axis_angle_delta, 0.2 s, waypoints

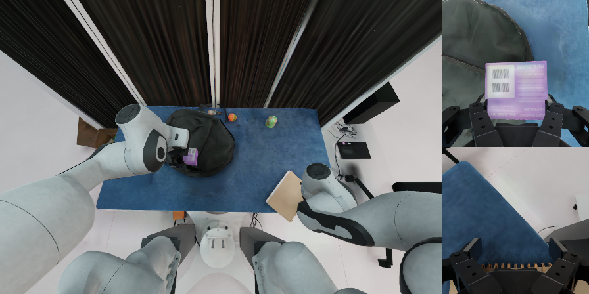R 234 -431 23, -28 -34 -90, -77 63 0, 85. L 400 151 180, -1 -26 -97, -100 3 0, 58. Camera 187 1 848, 36 0 -93, 4 -100 1

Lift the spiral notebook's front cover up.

right position: 3.4 3.1 -0.9; rotation: 0.87 -0.46 0.19 0.9
left position: 0.0 0.0 0.0; gripper: 1.8
